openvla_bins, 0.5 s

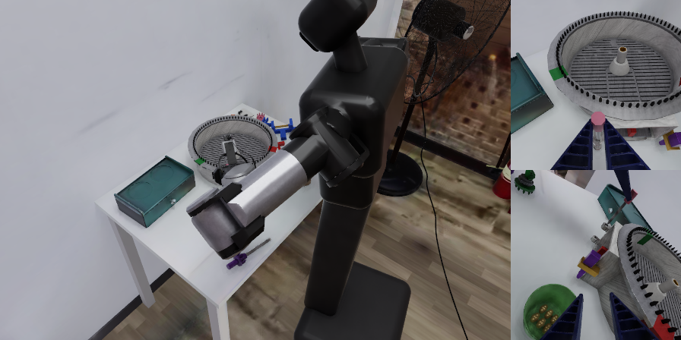R 104 -13 1374, -89 45 4, -45 -89 9, 30. L -90 -4 1285, -25 -22 94, 96 -19 21, 14. Camera 1044, 1 -72 -70

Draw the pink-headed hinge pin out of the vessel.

128 128 128 128 128 128 73 122 135 117 94 114 158 0
